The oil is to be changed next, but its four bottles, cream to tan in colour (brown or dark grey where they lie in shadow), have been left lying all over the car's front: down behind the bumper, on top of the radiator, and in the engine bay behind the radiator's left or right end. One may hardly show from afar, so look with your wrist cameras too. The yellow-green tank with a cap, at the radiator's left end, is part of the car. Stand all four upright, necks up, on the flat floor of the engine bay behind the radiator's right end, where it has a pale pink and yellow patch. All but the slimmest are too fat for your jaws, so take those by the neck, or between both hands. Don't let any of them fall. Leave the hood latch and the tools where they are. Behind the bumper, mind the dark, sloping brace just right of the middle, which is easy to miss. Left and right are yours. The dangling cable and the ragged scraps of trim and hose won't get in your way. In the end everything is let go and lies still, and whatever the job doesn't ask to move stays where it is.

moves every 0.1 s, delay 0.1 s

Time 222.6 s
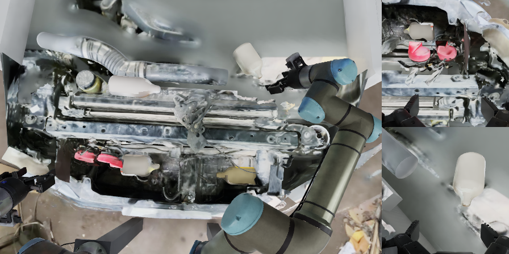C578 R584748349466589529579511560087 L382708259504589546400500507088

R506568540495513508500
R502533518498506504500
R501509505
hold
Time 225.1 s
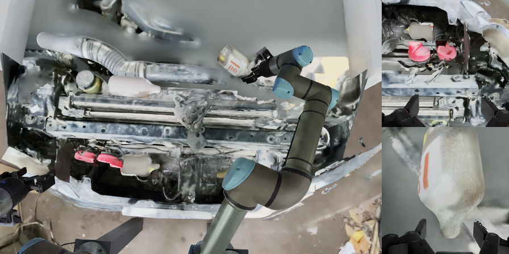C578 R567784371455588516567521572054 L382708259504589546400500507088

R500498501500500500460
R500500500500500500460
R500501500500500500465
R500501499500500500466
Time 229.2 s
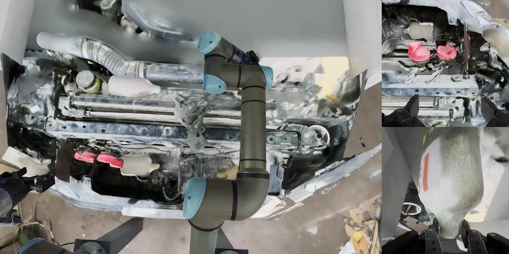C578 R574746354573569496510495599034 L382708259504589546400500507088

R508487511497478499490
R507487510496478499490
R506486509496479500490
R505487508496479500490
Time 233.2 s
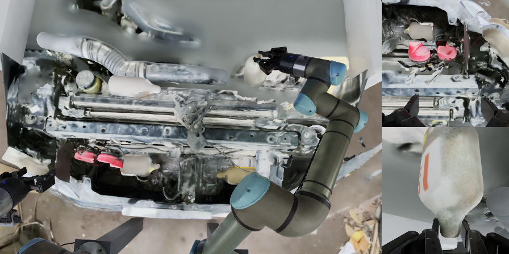C578 R568743374433556548438493422033 L382708259504589546400500507088

R497500506503495501490
R497499505502496501490
R497499505502497500490
R497499504
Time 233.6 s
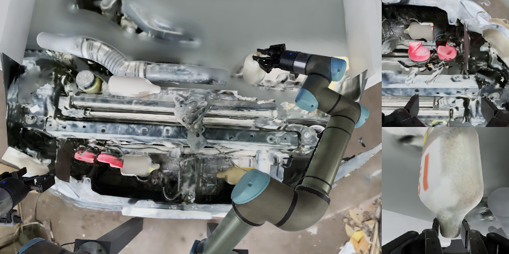C578 R567743376430554547442495419033 L382708259504589546400500507088

R497499504502497499490
R497499504
R497499504
R497499504501498500490
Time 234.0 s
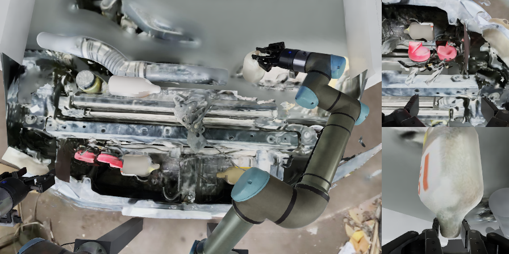C578 R566743377429554545444497417033 L382708259504589546400500507088

R498499503
R498499503
R498499503501499500490
R497499503
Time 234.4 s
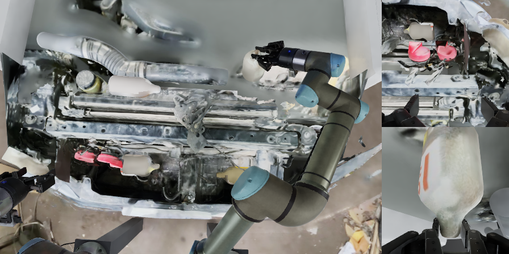C578 R566743378429554545446497416033 L382708259504589546400500507088

R497499503501498500490
R497499503
R498499503501498500490
R498499503
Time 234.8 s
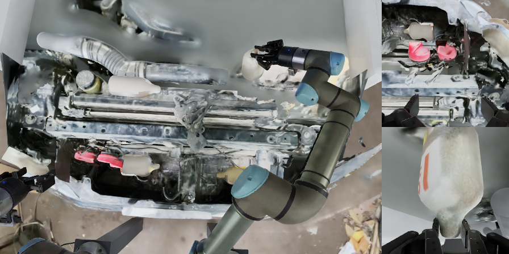C578 R565743379428554544447498415033 L382708259504589546400500507088

R498499503501498500490
R498499503501498500490
R498499502
R498499501
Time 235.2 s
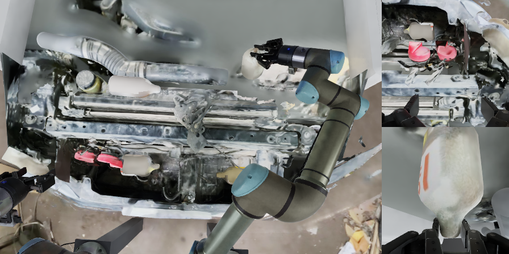C578 R565743380427553543449499414033 L382708259504589546400500507088

R499499501
hold
hold
hold
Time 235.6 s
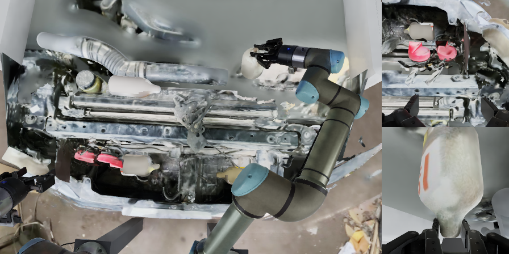C578 R565743380427553543449499414033 L382708259504589546400500507088

hold
R519504509502502502490
R561515526505508506490
R601525536508513510490
R595525528508513510490
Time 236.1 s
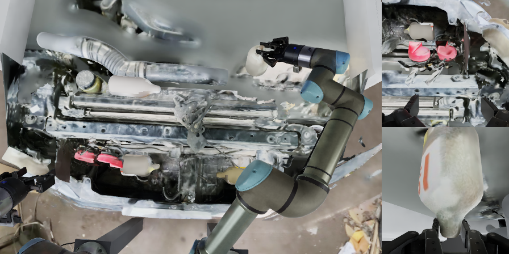C578 R577745385427548549444500417033 L382708259504589546400500507088

R551514512504507506490
R514505502
hold
hold
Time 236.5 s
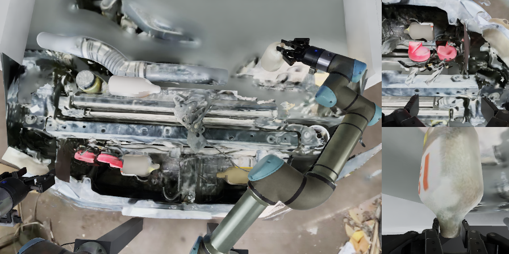C578 R595750390429540557437500422033 L382708259504589546400500507088

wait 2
R501504500500500499490
R501507501
R501508501
R500507500500500499490
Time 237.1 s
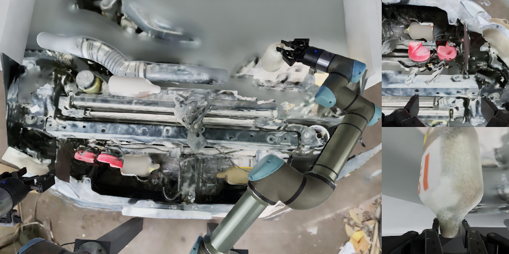C578 R595752391429541557437500422033 L382708259504589546400500507088

R500504500500500499530
R500502500500500499530
R500502500499500500530
R499501500500500500521
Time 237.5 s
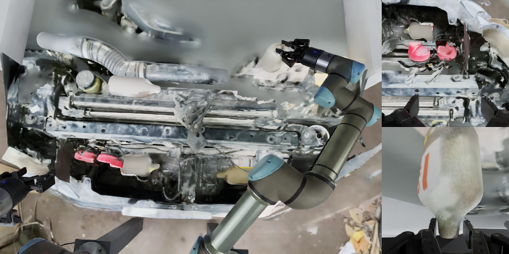C578 R596753391429541557437501422054 L382708259504589546400500507088

R499500500500500500509
hold
R506490495
R513484489
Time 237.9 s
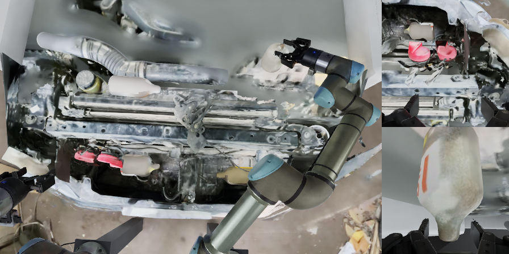C578 R596754390429541557437501422063 L382708259504589546400500507088

R521476483
R523472481
R512470478
R500469476499499499500
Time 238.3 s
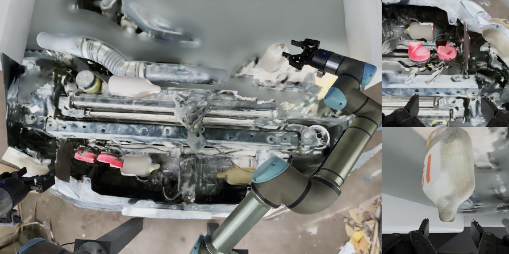C578 R603745384429542557437501422063 L382708259504589546400500507088

R492479482
R494489491
R495497497
R495497498
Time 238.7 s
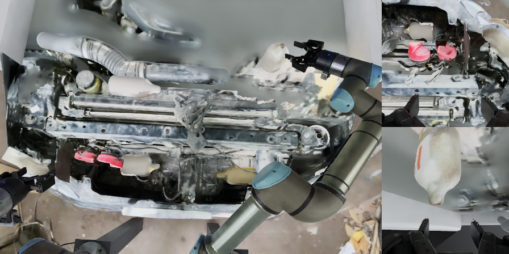C578 R600739379429543556438500421063 L382708259504589546400500507088

R495497499
R496498499
R496497499
R496497498
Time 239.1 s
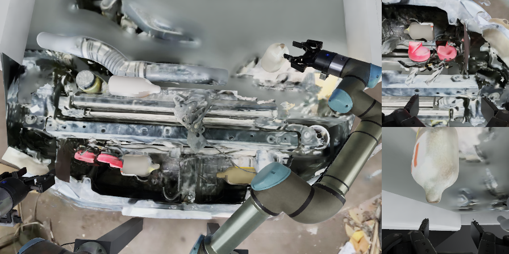C578 R599739379429543556438500421063 L382708259504589546400500507088

R496497499
R497498499
R497498499
R498498499
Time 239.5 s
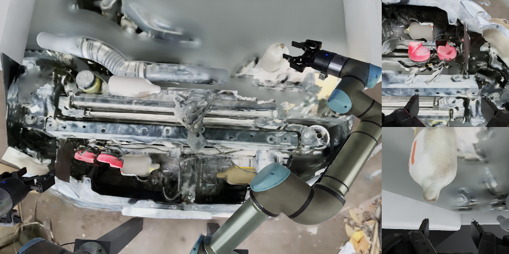C578 R598738379429543556438500421063 L382708259504589546400500507088

R497498499500500499500
R497498499
R497498499
R498499499
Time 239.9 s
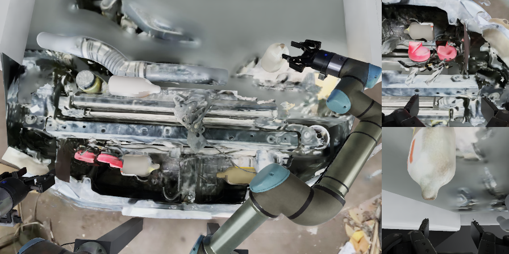C578 R597737378429543556438501421063 L382708259504589546400500507088

R498499499
R497498499
R497498499
R498498499
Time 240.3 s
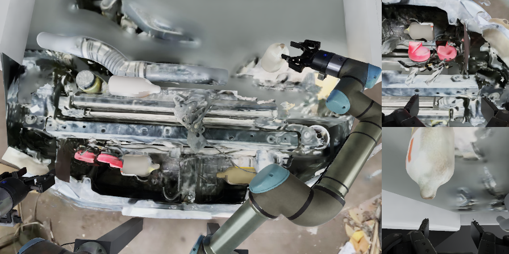C578 R596737378429543556438501421063 L382708259504589546400500507088

hold
hold
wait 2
R498499499500500499500
R492497495499499498500
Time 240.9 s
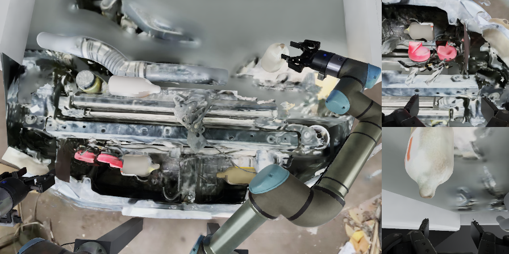C578 R596737378429543556438501421063 L382708259504589546400500507088

R484494490498498496500
R476491483497497494500
R468489476497497491500
R461488468497496489500
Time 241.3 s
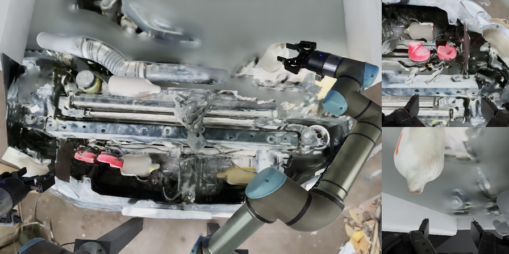C578 R588734372431550552441503420063 L382708259504589546400500507088

R455487460496496488500
R452488451495495487500
R448490443495495485500
R446493434495494484500
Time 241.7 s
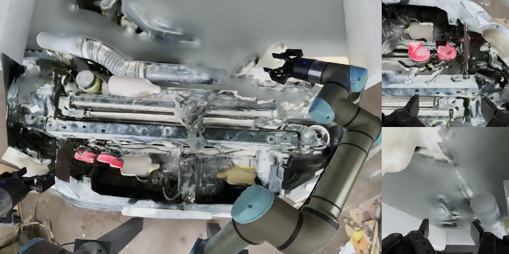C578 R573730358437562546445506417063 L382708259504589546400500507088

R445497426495494483500
R447502418494493482500
R449507411495493481500
R453513406495493481500
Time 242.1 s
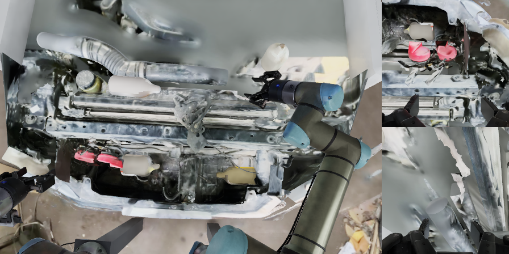C578 R553730330449578537454512412063 L382708259504589546400500507088

R457519403496494481500
R462525402495494482500
R467530402496494482500
R473534404496494482500
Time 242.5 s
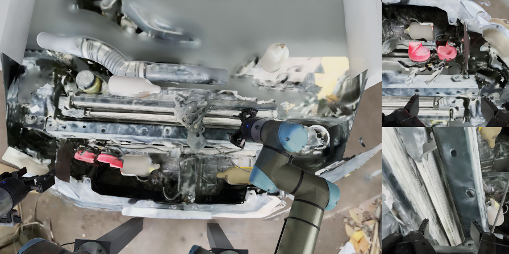C578 R536738290468591527466516407063 L382708259504589546400500507088

R479537408497495483500
R485539414497495484500
R489540421497495485500
R493539430498496486500
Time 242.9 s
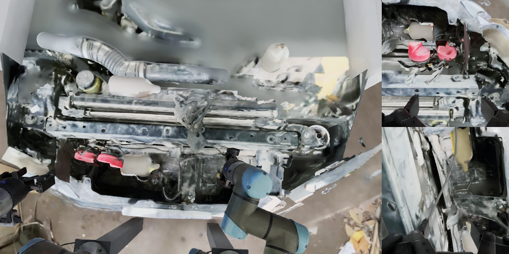C578 R530752258487597522476519405063 L382708259504589546400500507088

R496537439498497488500
R499533449499497490500
R500528460498497492500
R500521471499498494500
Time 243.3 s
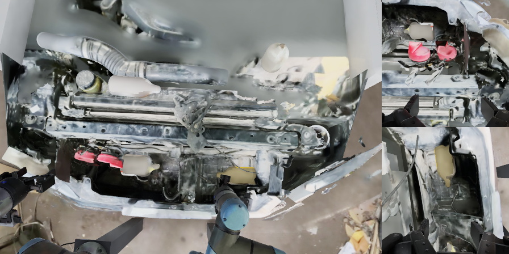C578 R529763240498598520482520404063 L382708259504589546400500507088

R500513483499499496500
R500505492
R500501498
hold
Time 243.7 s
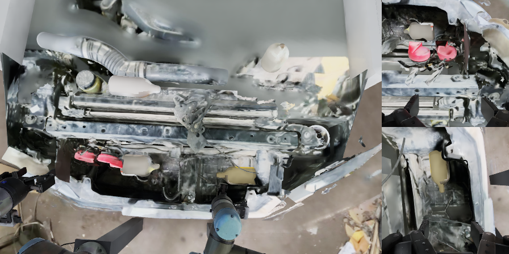C578 R529767234503598520484520403063 L382708259504589546400500507088

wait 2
R501502502
R503505506
R506510513498500500500
R509517520497499499500
R512523526496499499500
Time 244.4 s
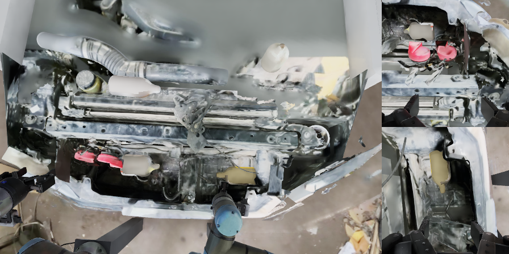C578 R531771237503598517484518403063 L382708259504589546400500507088

R514529530495498499500
R515536532494498499500
R516545534494498498500
R516552533494498498500
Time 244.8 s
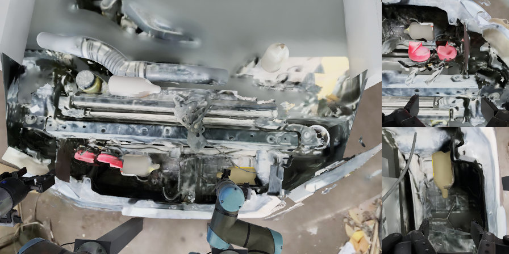C578 R535781247504599512486512402063 L382708259504589546400500507088

R516559531494498498500
R515564527493498498500
R513570523493497498500
R511573517493497498500
